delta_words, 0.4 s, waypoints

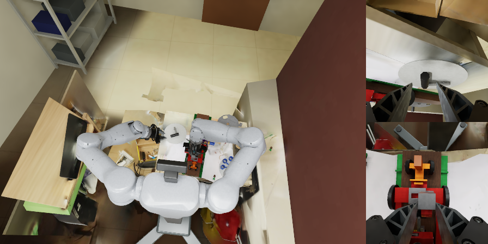R 91 1260 451, -6 96 -26, -98 -1 20, 22. L -92 1303 606, 67 72 18, -33 7 94, 35. Camera 1355, 2 88 48, 100 -2 0

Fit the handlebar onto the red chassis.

R right 5 near 1 tipaway 0 close 22 L right 0 close 1
